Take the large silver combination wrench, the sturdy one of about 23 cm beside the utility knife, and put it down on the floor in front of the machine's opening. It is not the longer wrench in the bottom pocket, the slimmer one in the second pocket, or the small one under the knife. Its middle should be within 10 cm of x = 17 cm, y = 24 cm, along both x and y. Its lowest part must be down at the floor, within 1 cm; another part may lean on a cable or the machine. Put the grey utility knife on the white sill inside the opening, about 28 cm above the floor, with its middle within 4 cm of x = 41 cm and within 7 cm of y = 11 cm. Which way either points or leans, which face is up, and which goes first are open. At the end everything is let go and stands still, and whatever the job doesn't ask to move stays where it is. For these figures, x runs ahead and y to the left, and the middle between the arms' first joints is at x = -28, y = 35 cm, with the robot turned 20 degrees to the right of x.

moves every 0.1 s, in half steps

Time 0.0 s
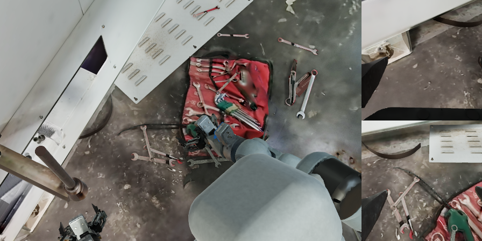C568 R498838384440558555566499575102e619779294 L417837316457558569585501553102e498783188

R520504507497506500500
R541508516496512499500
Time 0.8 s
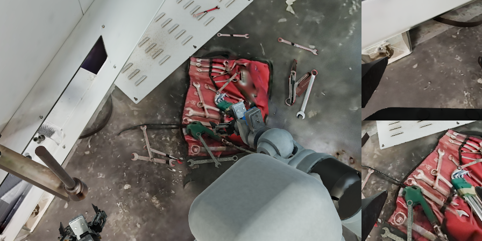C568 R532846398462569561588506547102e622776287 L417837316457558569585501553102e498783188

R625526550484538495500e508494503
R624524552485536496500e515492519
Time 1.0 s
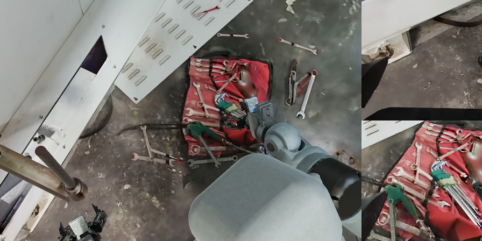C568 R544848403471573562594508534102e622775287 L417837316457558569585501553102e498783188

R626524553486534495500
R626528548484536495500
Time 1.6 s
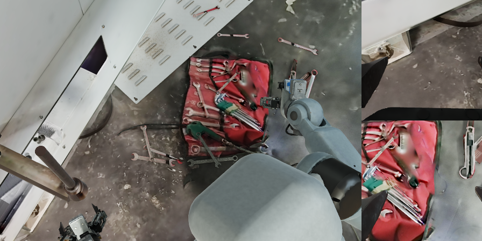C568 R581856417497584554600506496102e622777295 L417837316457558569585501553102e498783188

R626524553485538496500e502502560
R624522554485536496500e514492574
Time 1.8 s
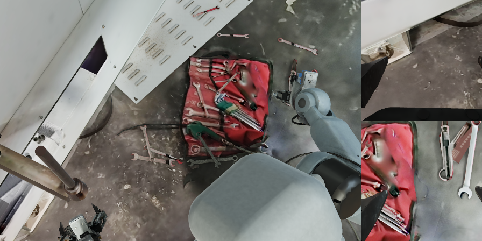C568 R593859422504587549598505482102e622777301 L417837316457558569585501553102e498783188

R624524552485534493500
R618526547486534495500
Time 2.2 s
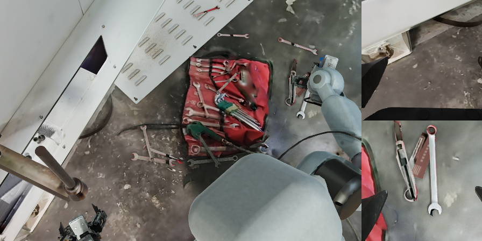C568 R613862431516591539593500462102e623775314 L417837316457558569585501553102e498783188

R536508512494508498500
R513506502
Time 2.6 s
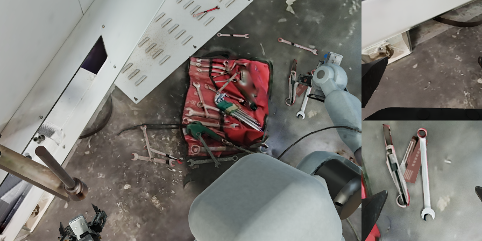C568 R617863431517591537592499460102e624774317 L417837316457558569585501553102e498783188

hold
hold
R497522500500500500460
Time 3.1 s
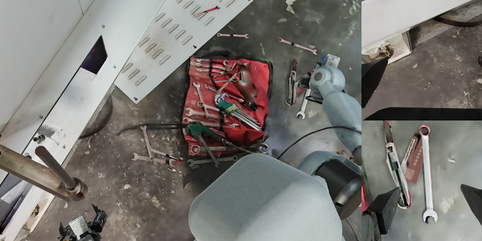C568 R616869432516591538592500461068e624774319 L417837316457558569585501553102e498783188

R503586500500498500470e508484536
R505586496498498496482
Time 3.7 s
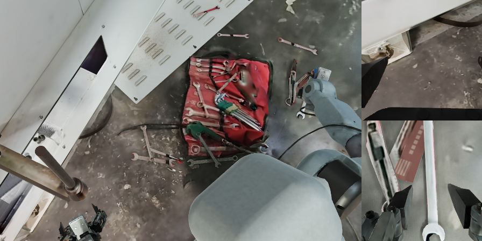C568 R616890433516591538593499463044e621774328 L417837316457558569585501553102e498783188

R504538498
R501528498
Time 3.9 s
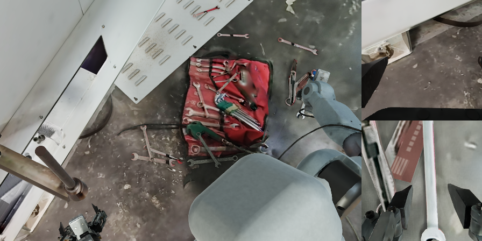C568 R616893433516591538593499463044e619775329 L417837316457558569585501553102e498783188

R501520498
R501510498e502496507
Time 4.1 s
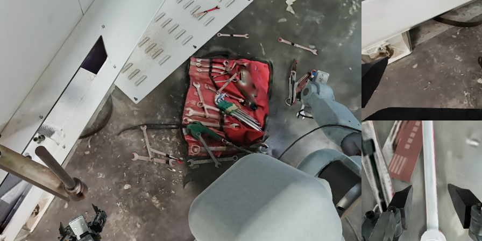C568 R616895433516591537593499462044e618775330 L417837316457558569585501553102e498783188

Re506494505
hold
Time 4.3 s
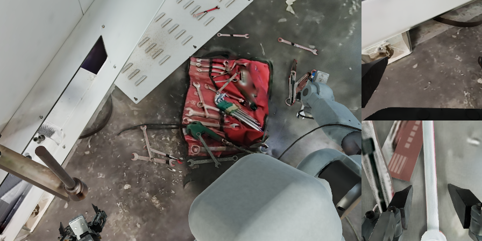C568 R616895433516591538593499462044e619774330 L417837316457558569585501553102e498783188

hold
hold
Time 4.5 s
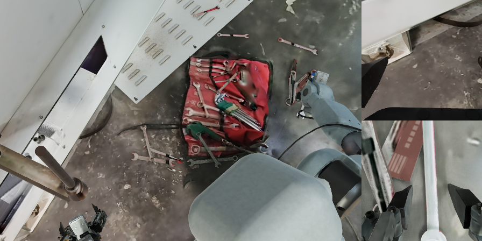C568 R616895433516591538593499462044e619774330 L417837316457558569585501553102e498783188

R500500500500500500460
R500500500500500500460
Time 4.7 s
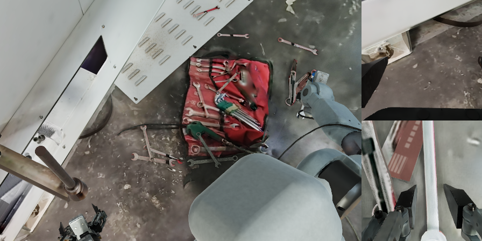C568 R616895433516591538593499462031e619774330 L417837316457558569585501553102e498783188

R500500500500500500466
R500500500500500500472
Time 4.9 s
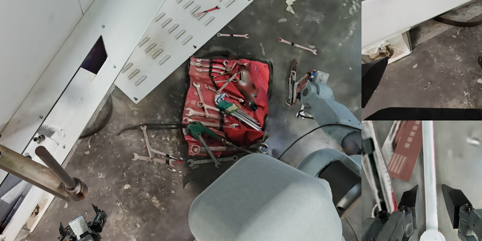C568 R616895433516591538593499462029e619774330 L417837316457558569585501553102e498783188

R500500500502500501472
R500500500502500501472
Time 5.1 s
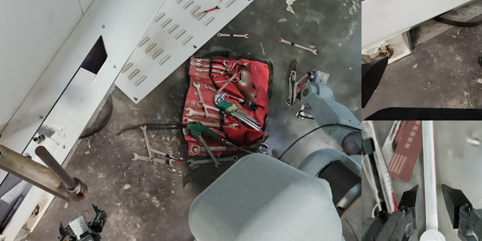C568 R616895433516591538593499462029e619774330 L417837316457558569585501553102e498783188

R500492500
R500486500
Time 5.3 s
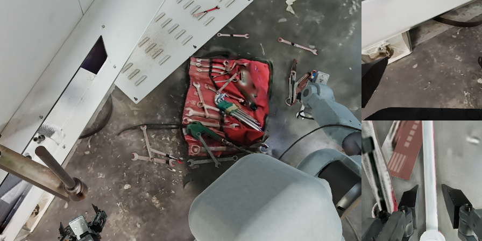C568 R616895432516591538593499462029e619774330 L417837316457558569585501553102e498783188

R499466502
R499450502
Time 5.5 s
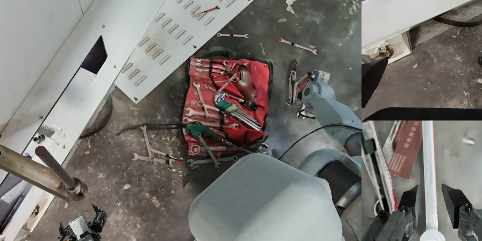C568 R616891431516591537592499462029e621773328 L417837316457558569585501553102e498783188

R496438499
R492436497e543462490
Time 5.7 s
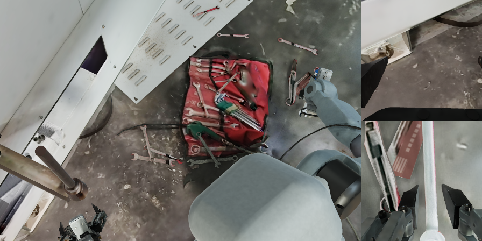C568 R616886431516591537592499462029e625770327 L417837316457558569585501553102e498783188

R493458500e530472497
R496482505
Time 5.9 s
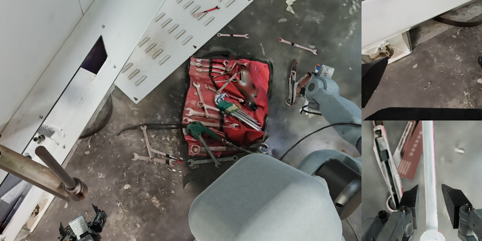C568 R616882431516591538593500462029e627768327 L417837316457558569585501553102e498783188

hold
hold
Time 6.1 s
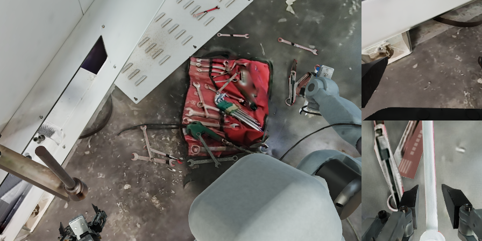C568 R615882431516591538593500462029e627768326 L417837316457558569585501553102e498783188

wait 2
R478492499502490497490
R460484497504482495490
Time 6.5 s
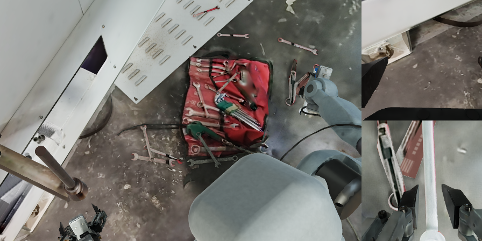C568 R613881431516591539594498466029e628767326 L417837316457558569585501553102e498783188

R420470492506466495490
R396458491509456492490
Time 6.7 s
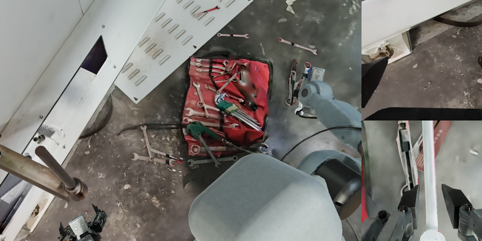C568 R606878430513589543598496478029e630765326 L417837316457558569585501553102e498783188

R372454486512448491490
R365454483513444490490e523460523
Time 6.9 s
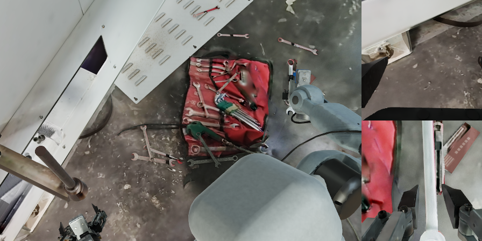C568 R594873429508587549600493496029e632762326 L417837316457558569585501553102e498783188

R365460475510444490490e519460532
R368462472510444490490
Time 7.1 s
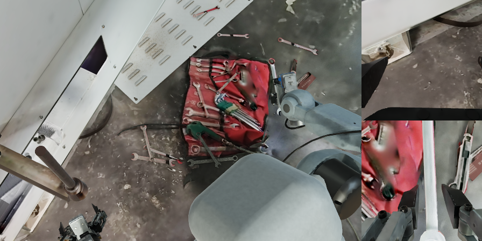C568 R581870426502584554598488516029e634758330 L417837316457558569585501553102e498783188

R370468466510444490490
R370468466512444491490
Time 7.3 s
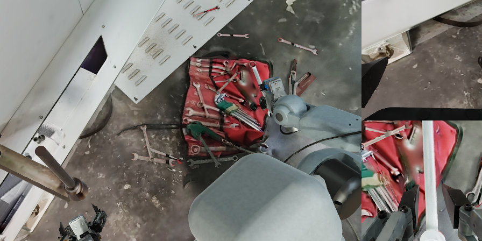C568 R569866423494582557592483534029e634756332 L417837316457558569585501553102e498783188

R372472463512444491490
R375476460510444490490
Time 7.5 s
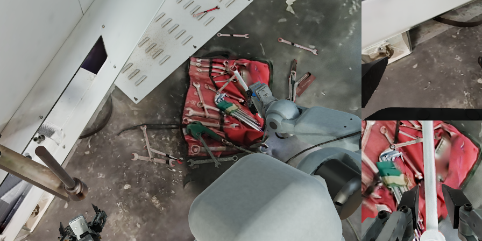C568 R557864420486580558583477551029e634755336 L417837316457558569585501553102e498783188

R377480457510446490490
R380480456510446490490
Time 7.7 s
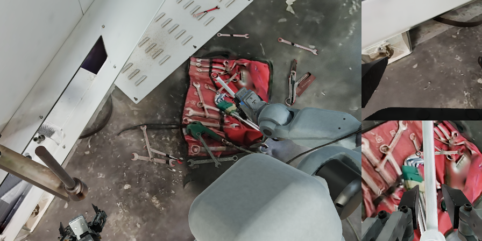C568 R545862415478579558570472565029e632755339 L417837316457558569585501553102e498783188

R382486450510446490490e478494546
R383488449510446490490e472498547
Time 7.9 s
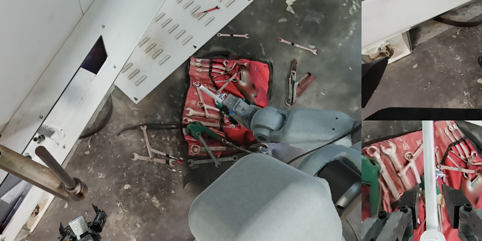C568 R534861410470578556555466576029e630754344 L417837316457558569585501553102e498783188

R381494442499444492490
R380498436489446492490
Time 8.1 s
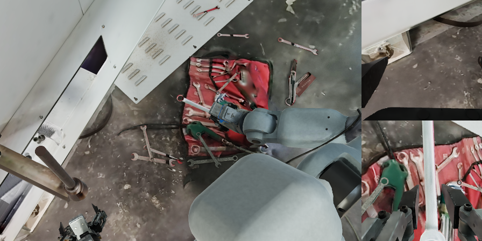C568 R525861405464579549542466584029e627755347 L417837316457558569585501553102e498783188

R382498440489446492490
R380502436488446493490
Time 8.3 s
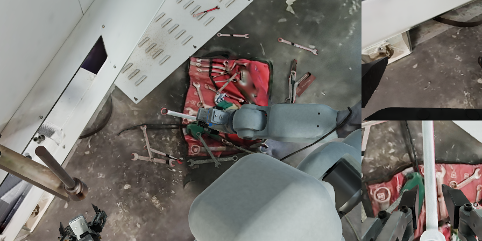C568 R513861398458582538523469592029e622756352 L417837316457558569585501553102e498783188

R385510430486448492490
R389512431487448490490
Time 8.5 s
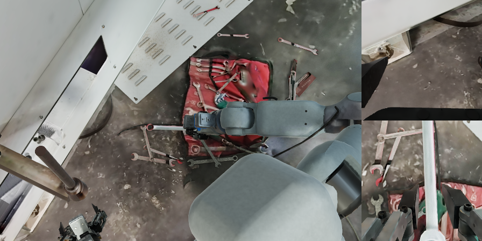C568 R499863388454586522499475597029e613759358 L417837316457558569585501553102e498783188

R389518425487446490490e404518557
R390522424487446490490e392516556
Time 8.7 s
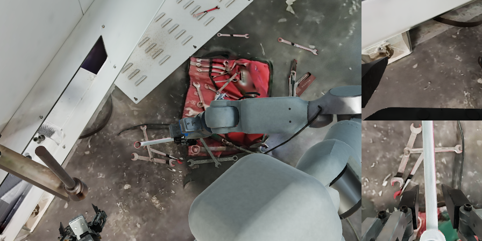C568 R488865380454589508478480596029e604761363 L417837316457558569585501553102e498783188

R394526422489448492490
R398530420489448492490
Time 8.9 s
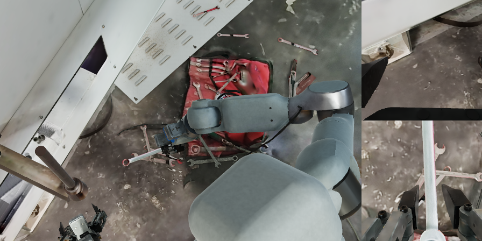C568 R477868370457590495460485590029e591763367 L417837316457558569585501553102e498783188

R406536419488450489490
R411538422490452490490
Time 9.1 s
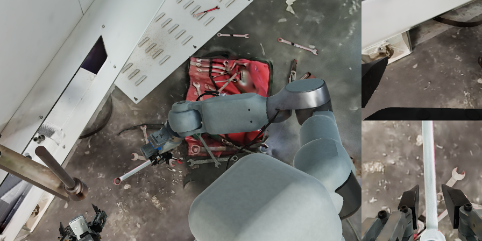C568 R467871361462591484443491582029e578765369 L417837316457558569585501553102e498783188

R424544432490456490490
R436552442490458490490
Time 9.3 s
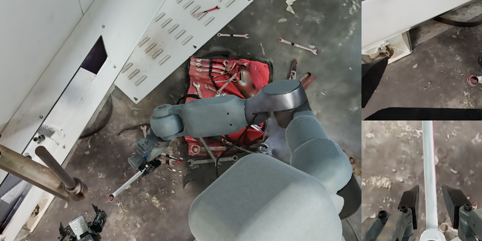C568 R460875352468591474430496571029e564767369 L417837316457558569585501553102e498783188

R455562466495472494490
R471570483499486494490
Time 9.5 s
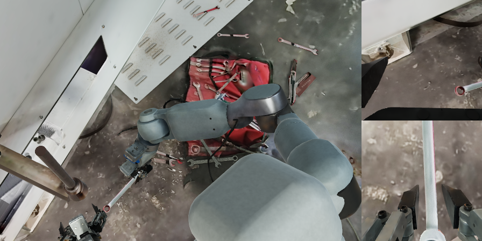C568 R455881349471591469424498565029e554769366 L417837316457558569585501553102e498783188

R492570494499496494490
R496560495
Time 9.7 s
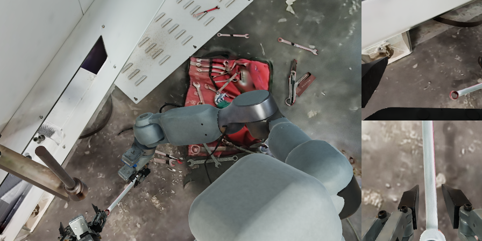C568 R453887347473591469423499564029e549771363 L417837316457558569585501553102e498783188

R503548502
R503538502
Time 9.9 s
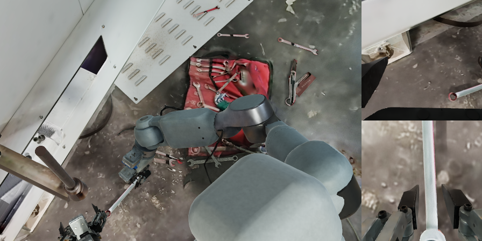C568 R454892347473591469423499564029e546772361 L417837316457558569585501553102e498783188

R500522503
R500512503
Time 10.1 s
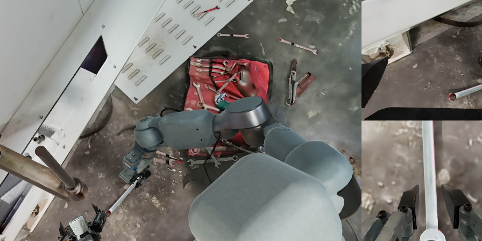C568 R454894348473591469423500564029e545773360 L417837316457558569585501553102e498783188

R500504500500500500518
R500502500500500500518
